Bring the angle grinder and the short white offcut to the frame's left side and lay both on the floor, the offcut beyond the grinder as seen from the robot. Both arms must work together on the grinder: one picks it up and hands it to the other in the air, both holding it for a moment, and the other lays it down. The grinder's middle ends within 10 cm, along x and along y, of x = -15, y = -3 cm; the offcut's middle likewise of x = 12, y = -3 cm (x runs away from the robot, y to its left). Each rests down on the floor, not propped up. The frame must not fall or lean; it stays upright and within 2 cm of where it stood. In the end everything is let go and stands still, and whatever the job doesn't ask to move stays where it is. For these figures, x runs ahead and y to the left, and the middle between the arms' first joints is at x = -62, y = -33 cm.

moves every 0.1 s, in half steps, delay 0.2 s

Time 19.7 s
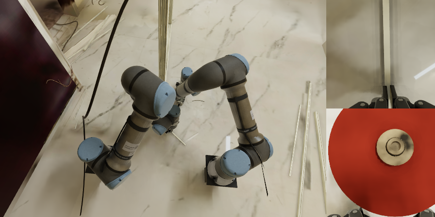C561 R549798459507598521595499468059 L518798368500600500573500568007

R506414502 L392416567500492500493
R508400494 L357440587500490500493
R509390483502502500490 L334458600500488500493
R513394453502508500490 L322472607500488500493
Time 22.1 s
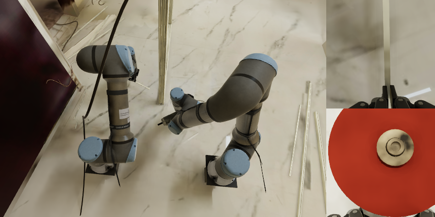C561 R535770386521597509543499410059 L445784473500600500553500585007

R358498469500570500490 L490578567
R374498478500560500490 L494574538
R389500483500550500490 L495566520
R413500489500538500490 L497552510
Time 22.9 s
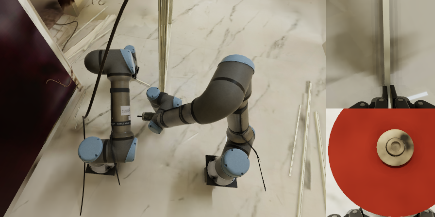C561 R507769379523597498495500400059 L444797489500600500551500586007

R492500500 L498506500
R494500500 L498504500
R496500500
hold
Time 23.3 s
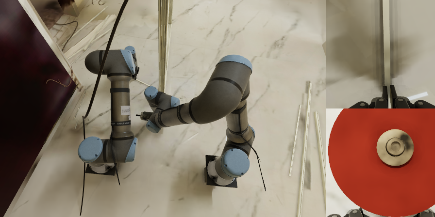C561 R505769378523597497491499400059 L444799489500600501551500586007

hold
hold
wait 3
L500500500500500500523
L500500500500500500523
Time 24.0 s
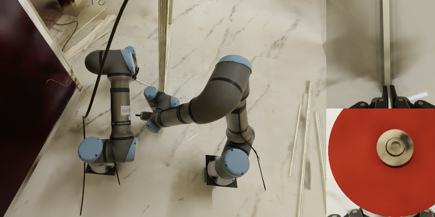C561 R504769378523597497491499400059 L443799489500600500551500586007

L500500500500500500523
L500500500500500500523
L500500500500500500517
hold
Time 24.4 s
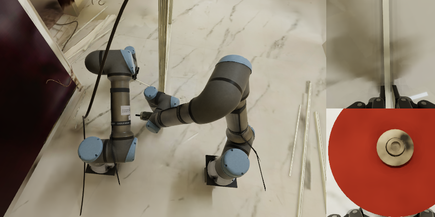C561 R504769378523597497491500400059 L443799489500600500551500586020

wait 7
L500480500
L500462500
L500424492498498498500
L501388486
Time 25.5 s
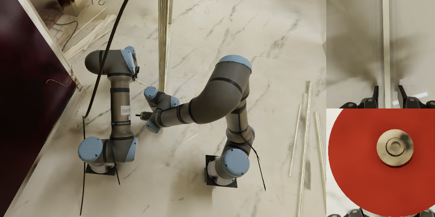C561 R504769378523597497491500400059 L443799489500600500551500586030

L503372444497492490509
L506364403495486482509
L508376361492480474517
L510390329490476471517
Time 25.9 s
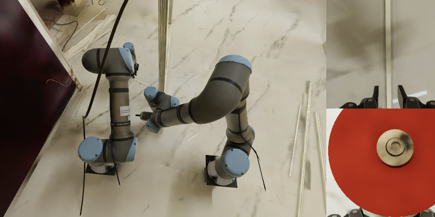C561 R504769378523597497491500400059 L443788486501600500550500587030

L512404309490474467520
L514412299490472467516
L513416295490472465520
L513418293490470465517
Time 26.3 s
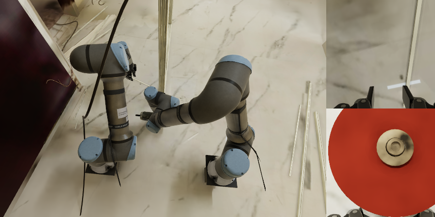C561 R504769378523597497491500400059 L444774468513599496541498591045

L513418293488470465520
L515418293488470465516
L521420292488472465520
L527422292490472465516
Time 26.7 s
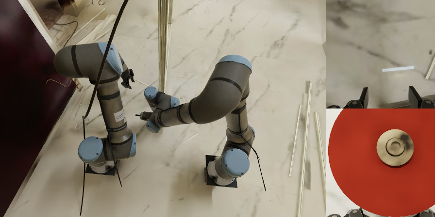C561 R504769378523597497491500400059 L445765443528596494530497595061

L543428293490474465517
L560432296490476465514
L588444308492480466512
L613452319492484466508
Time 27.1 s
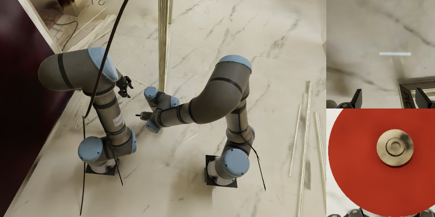C561 R504769378523597497491500400059 L448755418542590494518498598077

L640466339494490470506
L659476354496494472500
L663496376497496478500
L658512396499498482500
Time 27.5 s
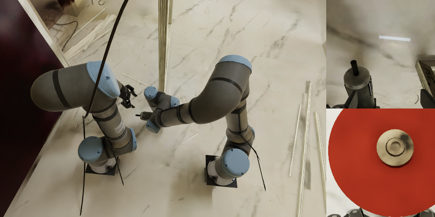C561 R504769378523597497491500400059 L461749396555584495510500599087

L636538424499500486500
L615558445499500490500
L596574464498500494500
L583586475
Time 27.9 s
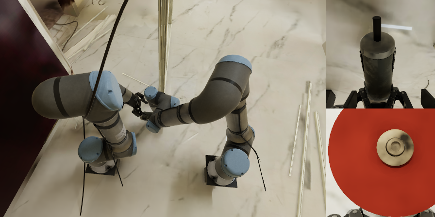C561 R504769378523597497491500400059 L479750384561579495509500600087

L573586482
L565586486
L557576488
L550566491
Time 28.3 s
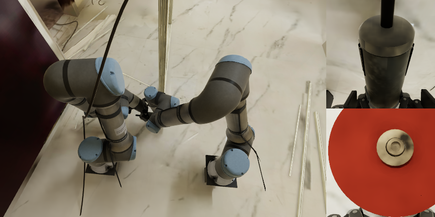C561 R504769378523597497491500400059 L489760381563578494509500600087

L538550494
L530538496
L520524497
L512514497
